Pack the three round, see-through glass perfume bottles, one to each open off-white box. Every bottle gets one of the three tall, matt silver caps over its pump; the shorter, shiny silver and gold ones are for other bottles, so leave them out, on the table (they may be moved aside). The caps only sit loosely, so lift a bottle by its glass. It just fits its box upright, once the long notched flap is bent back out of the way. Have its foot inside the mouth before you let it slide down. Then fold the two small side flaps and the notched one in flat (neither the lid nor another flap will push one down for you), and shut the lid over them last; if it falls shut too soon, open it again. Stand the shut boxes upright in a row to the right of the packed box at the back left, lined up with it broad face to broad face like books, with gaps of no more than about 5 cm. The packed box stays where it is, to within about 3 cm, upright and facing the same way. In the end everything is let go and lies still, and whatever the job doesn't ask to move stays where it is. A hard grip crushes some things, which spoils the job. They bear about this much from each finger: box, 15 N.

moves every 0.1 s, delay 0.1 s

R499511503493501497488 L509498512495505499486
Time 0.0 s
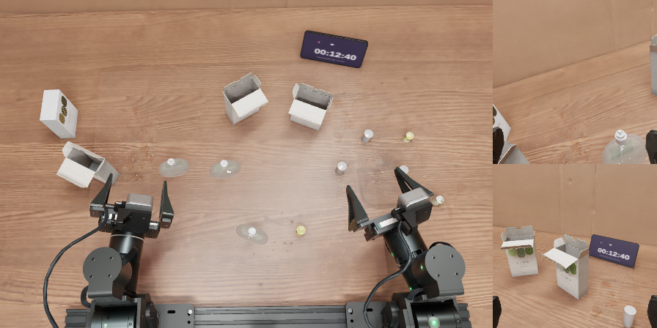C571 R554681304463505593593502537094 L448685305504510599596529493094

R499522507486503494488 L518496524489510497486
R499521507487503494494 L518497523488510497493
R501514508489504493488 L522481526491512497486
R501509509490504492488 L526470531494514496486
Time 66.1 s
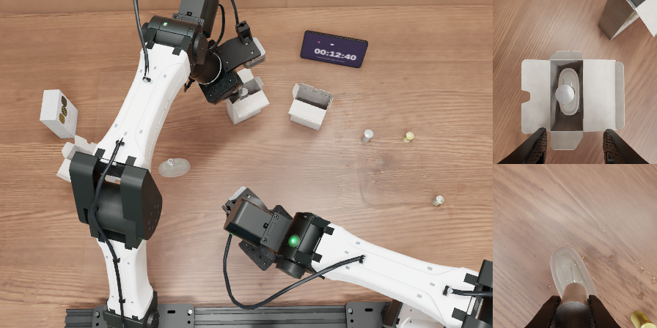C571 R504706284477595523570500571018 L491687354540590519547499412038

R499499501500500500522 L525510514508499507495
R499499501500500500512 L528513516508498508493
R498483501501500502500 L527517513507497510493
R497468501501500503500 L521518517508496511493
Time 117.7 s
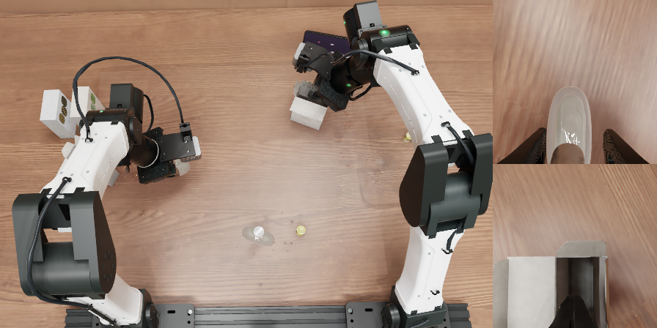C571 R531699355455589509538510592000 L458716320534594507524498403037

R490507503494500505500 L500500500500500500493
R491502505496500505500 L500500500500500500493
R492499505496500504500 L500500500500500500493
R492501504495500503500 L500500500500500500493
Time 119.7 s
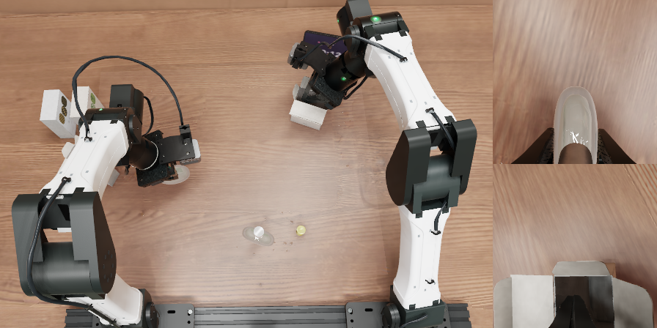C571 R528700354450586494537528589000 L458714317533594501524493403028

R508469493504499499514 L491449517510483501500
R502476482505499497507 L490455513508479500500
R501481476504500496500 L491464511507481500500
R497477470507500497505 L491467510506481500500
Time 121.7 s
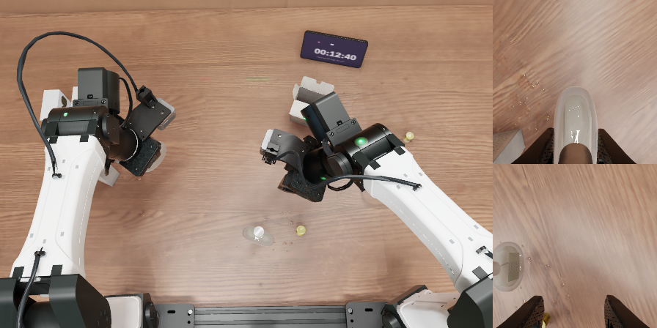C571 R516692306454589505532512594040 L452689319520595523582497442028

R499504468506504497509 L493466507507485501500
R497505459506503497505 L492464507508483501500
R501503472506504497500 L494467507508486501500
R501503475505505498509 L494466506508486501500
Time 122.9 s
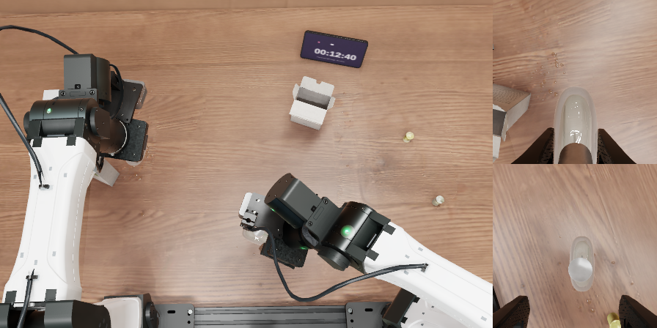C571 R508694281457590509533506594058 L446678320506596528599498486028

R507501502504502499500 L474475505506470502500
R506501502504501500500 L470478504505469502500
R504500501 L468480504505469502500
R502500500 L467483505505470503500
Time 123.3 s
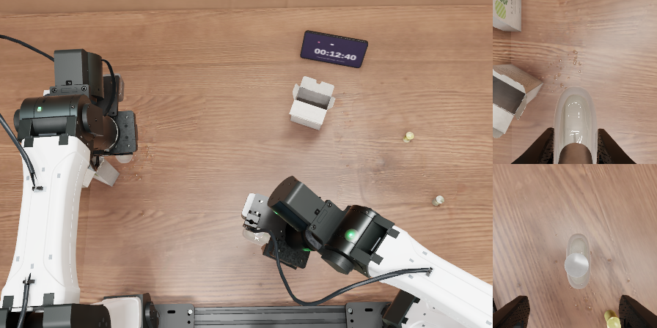C571 R510694281457589512534504594058 L441675320497596529599499513028

L467485504505470503500
L467486503505470503500
L468487503506470503500
L468490503505470503500
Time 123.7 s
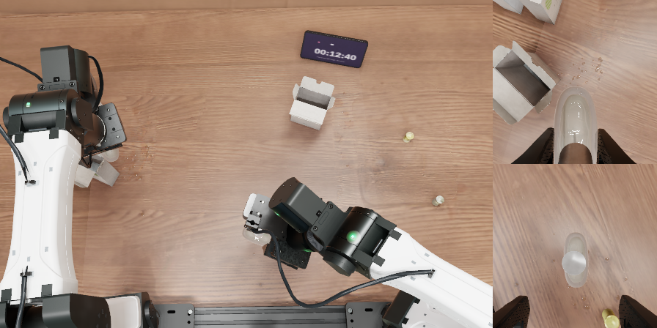C571 R510694282457589513534503594058 L433675320488596526592500540028

L469493502505470503500
L469497502504470504500
L470498501504472504500
L476496501504478504500
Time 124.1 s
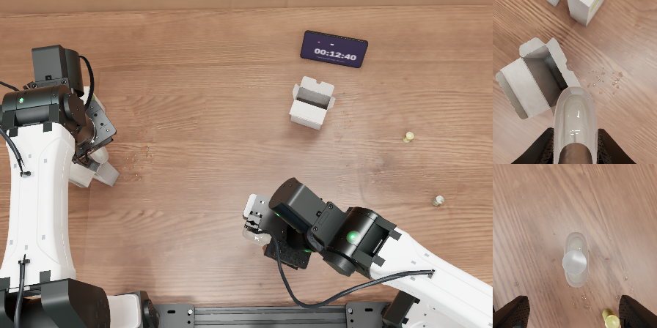C571 R510694282457589513534503594058 L426678320481596521578502563028

L478496501504480504500
L480497501503482504500
L479498501503483504500
L480497500503485504500
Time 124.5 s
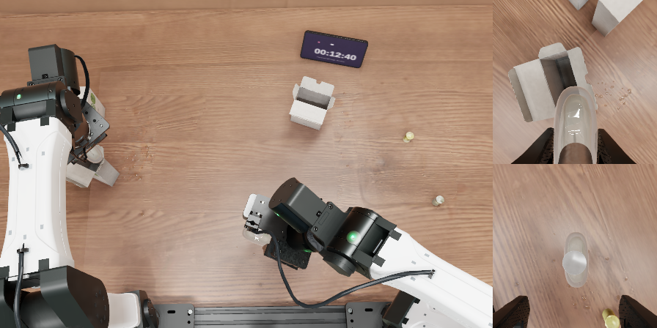C571 R510694282457589513534503594058 L422680320477596517565502576028

L482496501504485504500
L483496501503485504500
L483498501503484504500
L483497501503485504500
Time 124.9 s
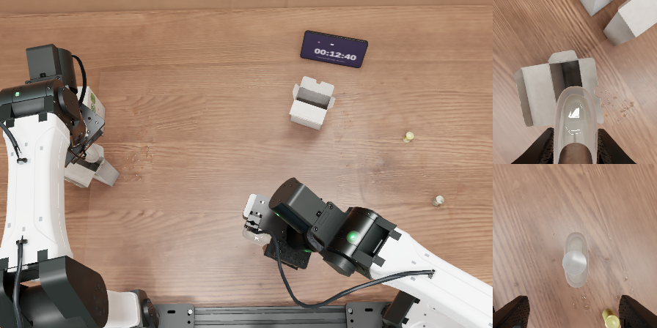C571 R510694282457589513534503594058 L419682320475596515555502583028

L485493501503489504500
L487492501503493504500
L489490501503496504500
L489490501503497504500
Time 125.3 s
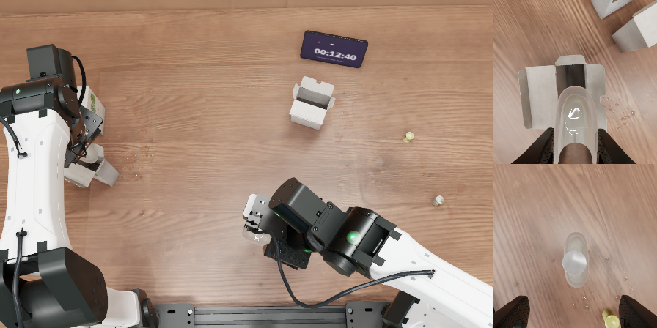C571 R510694282457589513534503594058 L418683320474596512548502588028

L489490502503497504500
L490490502503497504500
L492490502503498504500
L494490503503499503500
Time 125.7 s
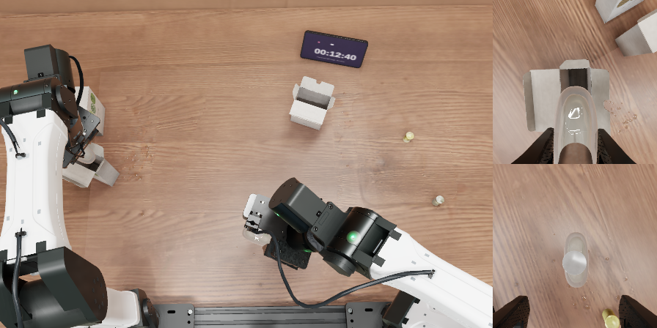C571 R510694282457589513534503594058 L416683320472595512546503589028

L496491503503499502500
L498493502
L500496501
L500497500
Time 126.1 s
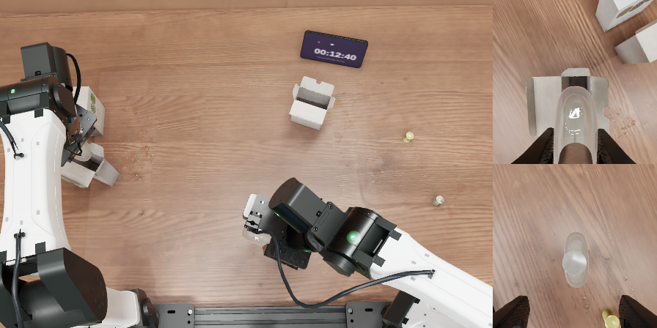C571 R510694282457589513534502594058 L415681320470595513545502589028

L500497500
L501497500
L501497500
L501497500
L501498500
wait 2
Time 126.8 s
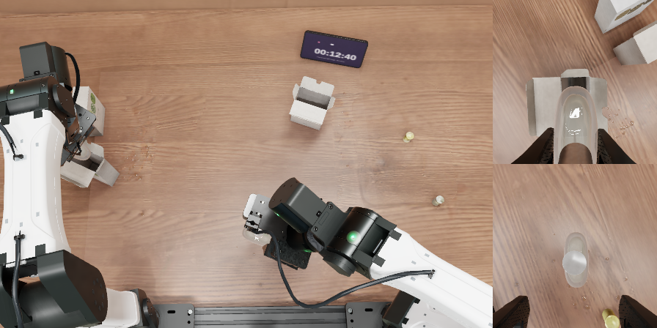C571 R510694282457589513534502594058 L415681321470594514545502589028

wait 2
R494514501498497499500 L501510499499499500500
R488528501497494499500 L502519499498498500500
R490530500496494497500 L503521497496498500500
R495537498496496495500 L504524491495498500500
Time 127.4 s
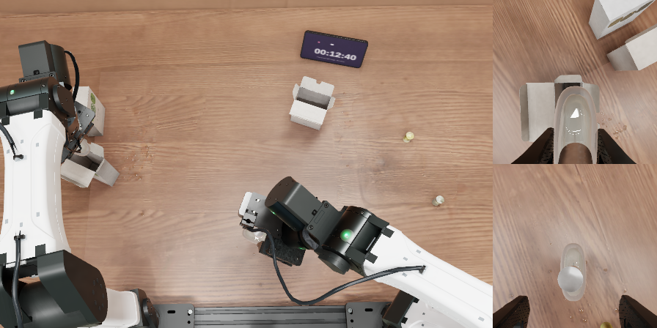C571 R507698283456589514533502594058 L414681322469594516544499590028

R493537501498499497500 L503523491497499500500
R494541500498499497500 L504525490496500500500
R498540498497499496500 L504523490496500500500
R501528498497500496500 L504519491496500500500
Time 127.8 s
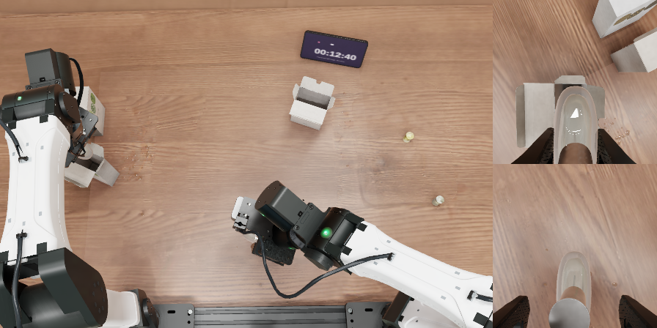C571 R504708284456589512531502595058 L414685322468593516542498591028

R501519499498500497495 L504523491494501499500
R499514501500500499495 L504525492494501499500
R499512500500500499493 L504524492494501499500
R502511498498500498493 L504525491493501499500
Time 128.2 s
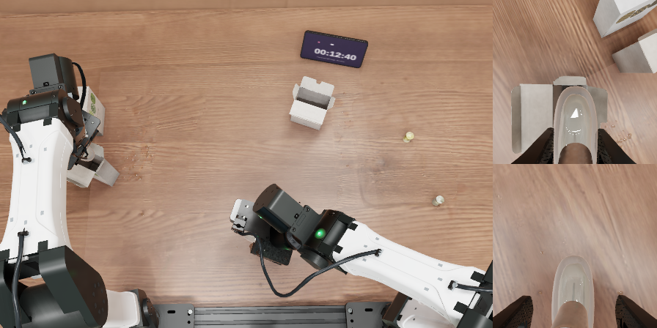C571 R503713284455589512531502595052 L414688322468593517542498591028

R502509498498500498493 L503526491493501499500
R502508499498500498500 L502527491493501499500
R502508499498500497500 L502528490492501498500
R502508499498501497500 L503526490492501498500
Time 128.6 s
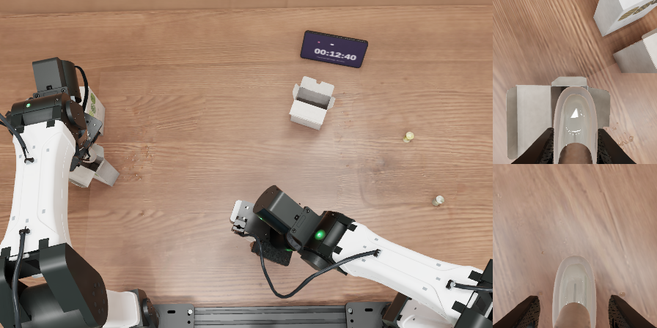C571 R503713284455589512531502595045 L414690322468593517542498591028

R502506500 L503526492493501498500
R501502500 L502527494494501499500
L502527493494501499500
L502526491493501498500
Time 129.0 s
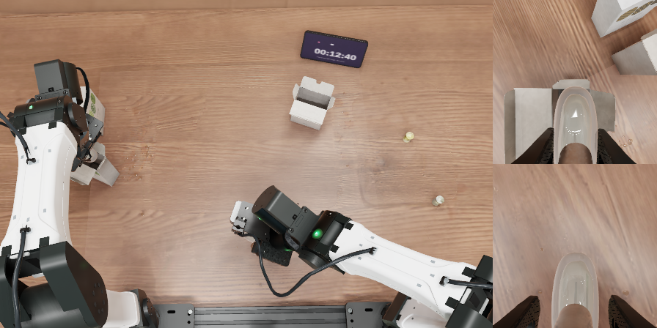C571 R504715284457590511531503595045 L414691323468593518542497591028

L503523490492501498500
L503522490492501498500
L502522490493501498500
R499499501501500501495 L502522490493501498500
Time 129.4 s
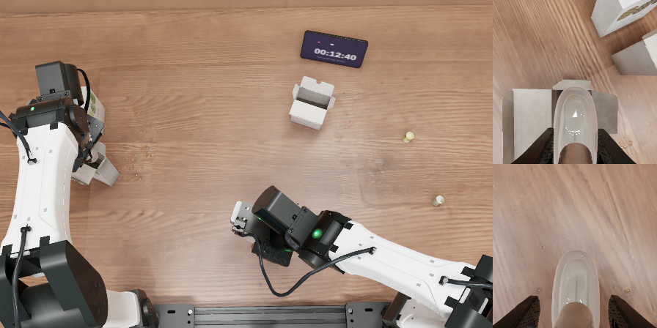C571 R504715284457590511531503595045 L414692323468593518542497591028

R499499501501499501495 L502518492494501499500
R499499501501499500493 L501511496496501499500
R499499501500500500493 L500504498
R499499501500500501493
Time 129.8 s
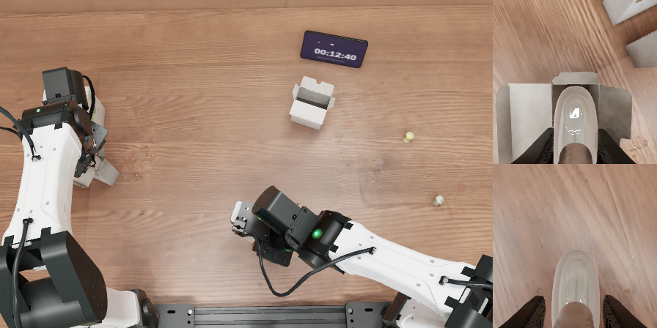C571 R504715284458590511531503595036 L414697320469594513542501591028

R499499501500500501493
R499499501500500501493
R499499501501500500493
R499499501500500500493
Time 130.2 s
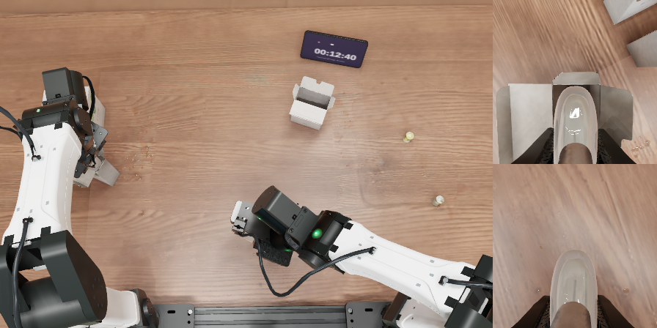C571 R504715284458590511531503595028 L414697320469594513542502591028

R499499501500500500495
R499499501500500500495
R499499501501500500506
hold
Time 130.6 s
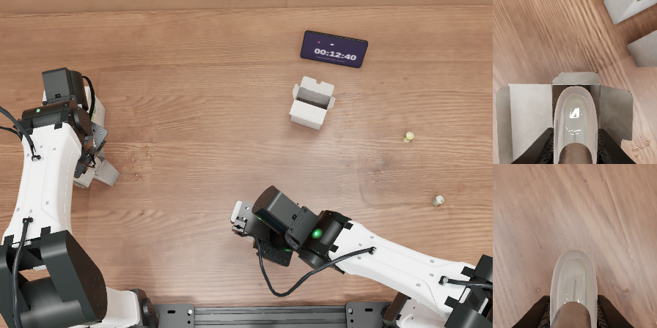C571 R504715284458590511531503595028 L414697320469594513542502591028

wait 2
R498484502500499502500 L501500500500500500514
R497469504501499503500 L501500500500500500510
R494458507502498506500
R494443516504498508500 L502485501502499501500
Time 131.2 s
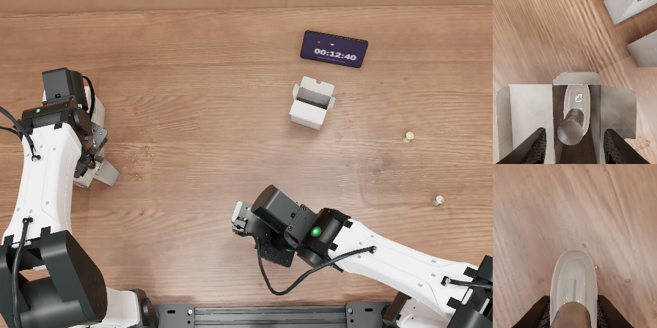C571 R505713283461592509532504595028 L414697320469594513542502591039

R499435522504499508500 L503470502504499502500
R504439528503499507500 L509467501503499501500
R505446529503498506500 L513466502504499501500
R505454527502498505500 L516471502504500501500
